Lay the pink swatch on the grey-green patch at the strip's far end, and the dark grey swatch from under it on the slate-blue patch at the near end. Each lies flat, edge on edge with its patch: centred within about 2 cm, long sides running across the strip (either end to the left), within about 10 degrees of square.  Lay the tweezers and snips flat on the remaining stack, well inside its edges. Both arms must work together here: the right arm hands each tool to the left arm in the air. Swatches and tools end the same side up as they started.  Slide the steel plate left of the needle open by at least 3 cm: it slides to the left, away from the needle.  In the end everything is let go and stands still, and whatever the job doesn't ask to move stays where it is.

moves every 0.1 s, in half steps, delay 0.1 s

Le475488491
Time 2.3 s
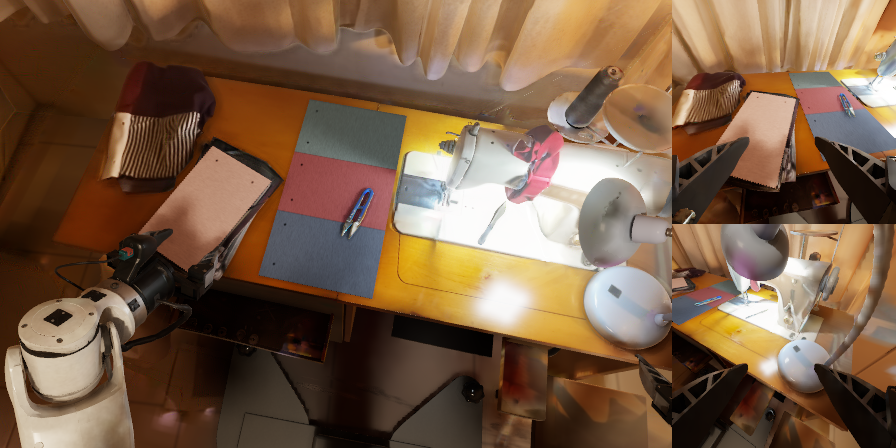C566 R611669276479559578596497528083e571648173 L440673319532559574593497463082e437658199

Le447476483
L499504496e437468480
L501504496e439466482
L502504498e440462486
L502504498e440460490
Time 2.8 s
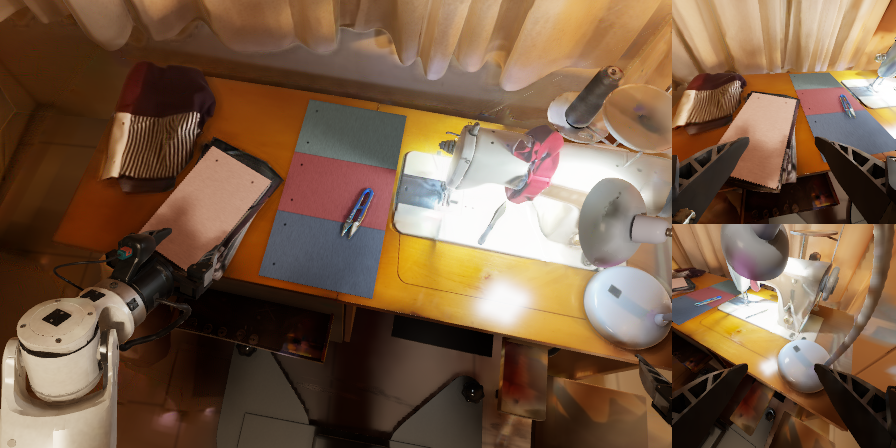C566 R611669276479559578596497528083e571648173 L440673320531559575593496464082e425652196

L499506496e430452491
L499508496e427444494
L499506496e425438498
L499506496e423434500
L500504498e426432506
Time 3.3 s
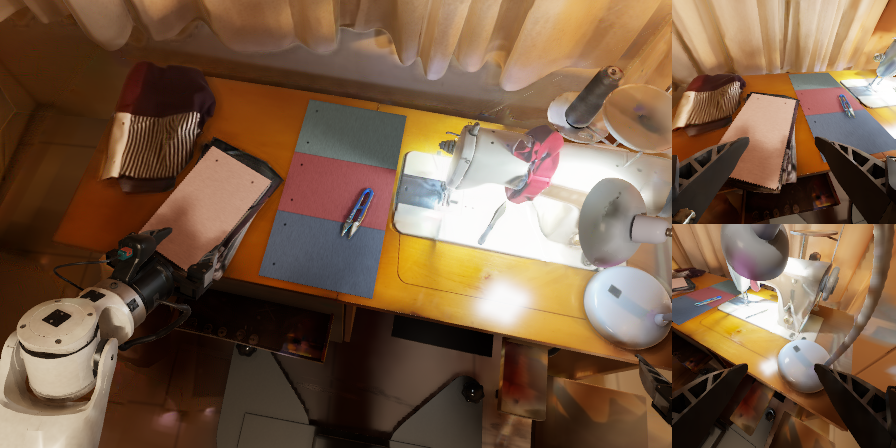C566 R611669276479559578596497528083e571648173 L440673320532559574593497463082e413643194

L502504500e429428512
L502504500e429426516
L500504498e434422519
Le436422523
Le441420528
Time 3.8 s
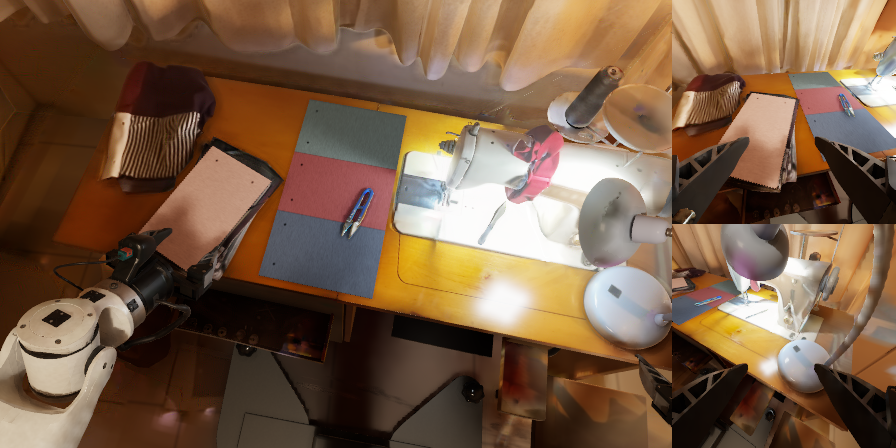C566 R611669276479559578596497528083e571648173 L440673319532559574593497462082e400630196

L502504500e444418534
L504504499e448418537
L504502499e453418541
L504502501e458418546
L506502501e462418549
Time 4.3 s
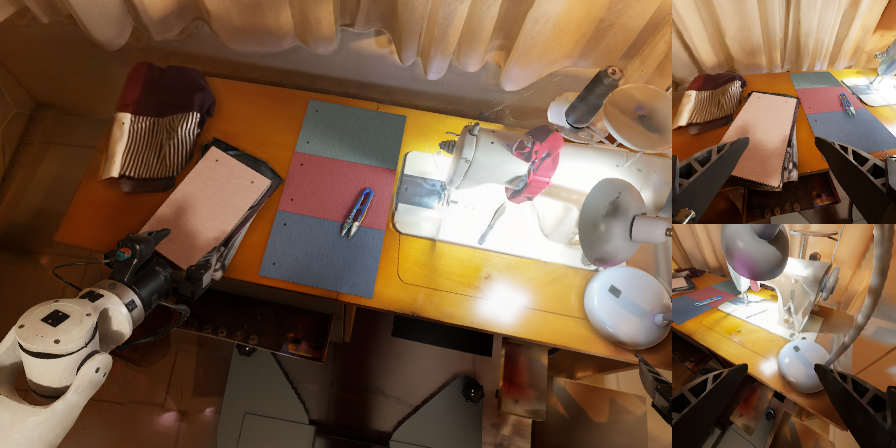C566 R611669276479559578596497528083e571648173 L440673319531559574593497463082e390615201

L506502499e467418553
L508502501e471420556
L510502501e479436551
L512502500
L510502503
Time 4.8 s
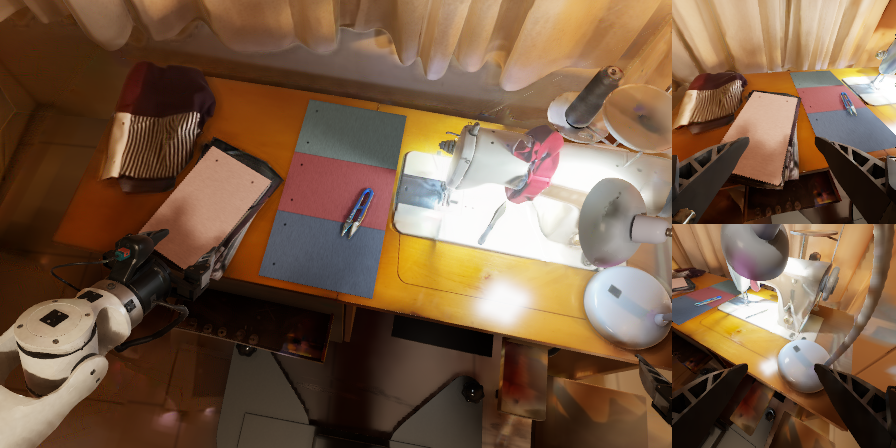C566 R611669276479559578596497528083e571648173 L439673319531560574593498463082e385602209

L508500503
L504500501
hold
hold
hold
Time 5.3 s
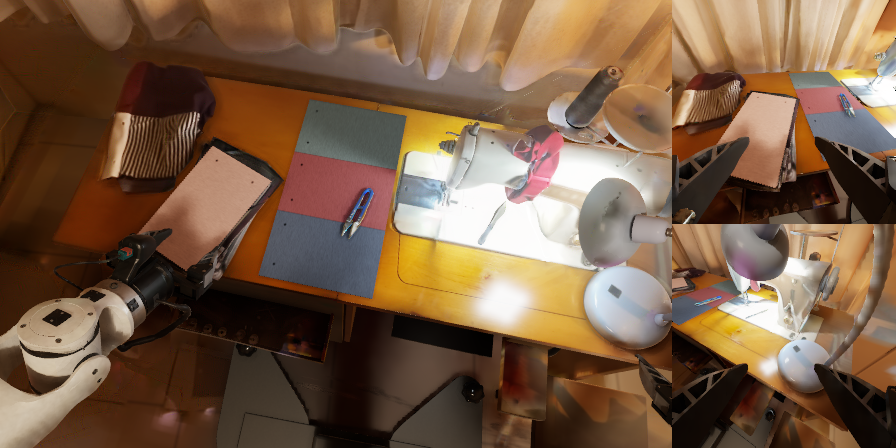C566 R611669276479559578596497528083e571648173 L440673319532559574593497463082e384599211

hold
hold
hold
L500500502e500502502
L499500504500498498500e500504502
L497500508502494498500e500510502
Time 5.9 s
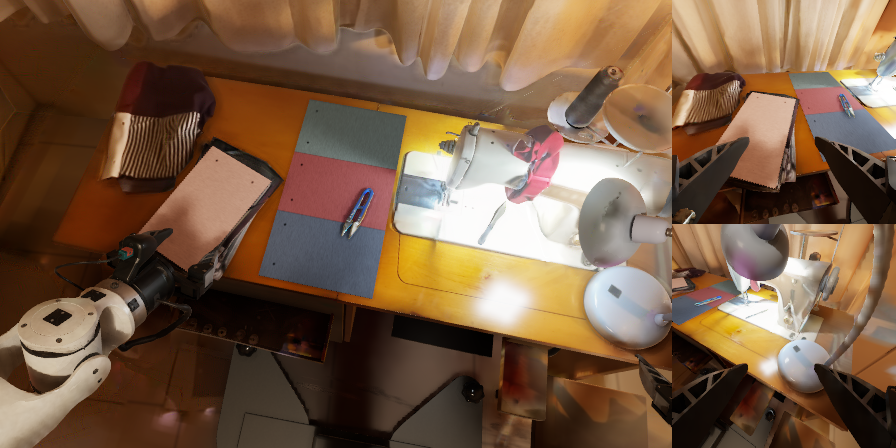C566 R611669276479559578596497528083e571648173 L440673320532559574593496463082e384600212

L496502513501490496500e500518502
L498500514501488494500e501522504
L498500518501488494500e501526506
L499502522501486494500e501530508
L499504524501484494500e502534512
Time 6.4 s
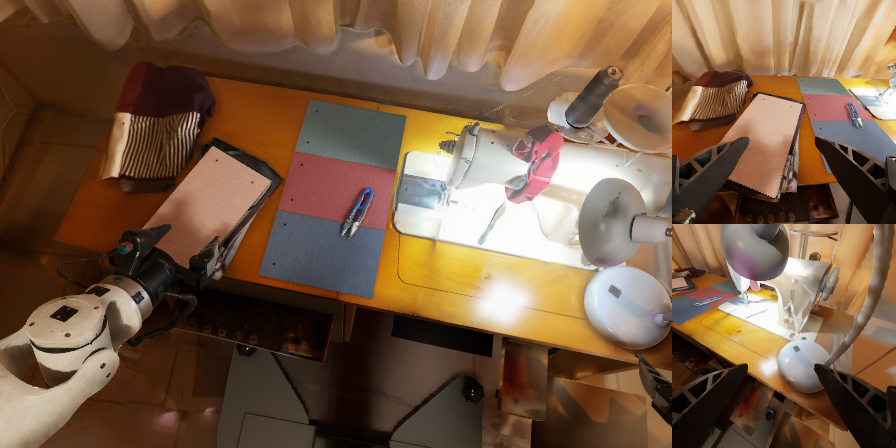C566 R611669276479559578596497528083e571648173 L439674323527557577596492473082e384604213

L503504524501484492500e504536514
L507504525499484492500e504536518
L509504525499484492500e505536522
L513504524499486492500e505534526
L516506526497486492500e506534531
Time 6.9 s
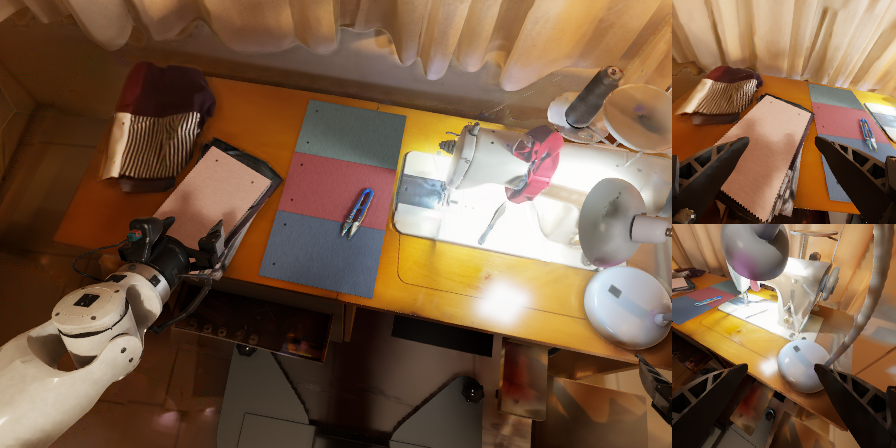C566 R611669276479559578596497528083e571648173 L441675329519557580598486487082e385613217

L518504526497488494500e507532535
L520504526497490496500e507528539
L519506524496490499500e508526543
L519502524496490501500e508522545
L521500521494492501500e506516548
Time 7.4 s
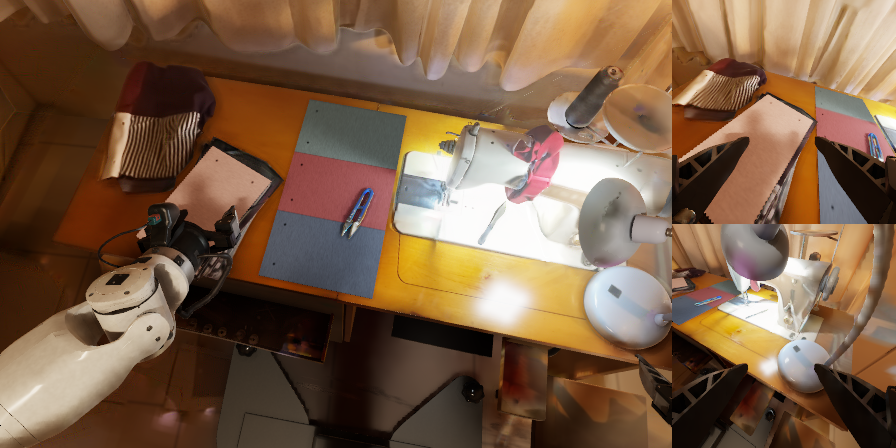C566 R611669276479559578596497528083e571648173 L445677335511559580598482499082e387620227

L519500520494492503500e506510548
L515498518495494505500e506506548
L510498517495494507500e506502544
L504496516495494509500e506498542
L504496514497496508500e505496540
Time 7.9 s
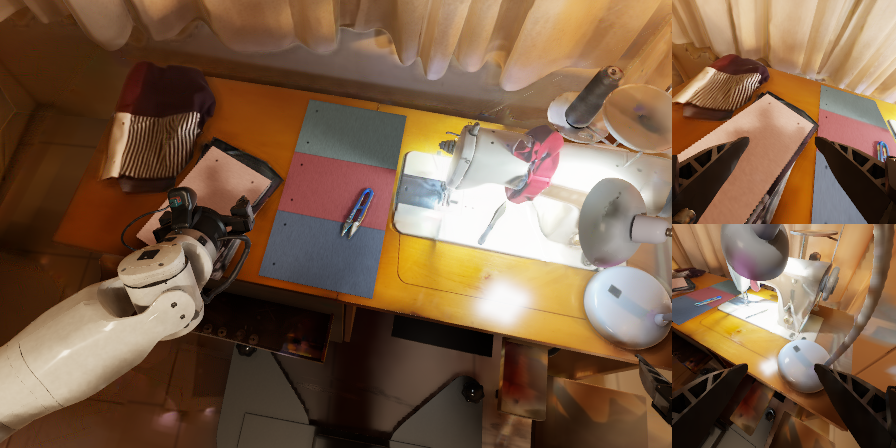C566 R611669276479559578596497528083e571648173 L448678339503564577599486507082e389623238

L500494512497496510500e505492536
L495494509495496511500e505490536
L493490509497496510500e504488530
L491490509499496510500e503490526
L491492507499496508500e503490522
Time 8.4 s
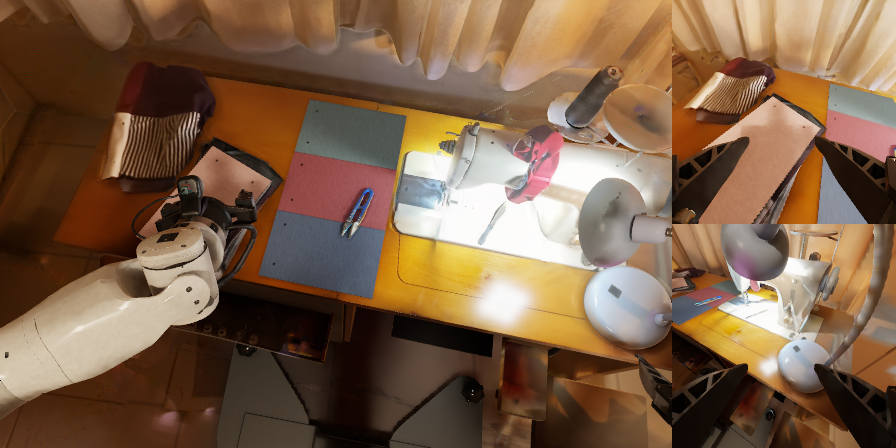C566 R611669276479559578596497528083e571648173 L447676341494566575599495512082e390621247

L493494507499496506500e502492518
L495496505499498506500e502494514
L498496502e501496508
Le500498502
hold
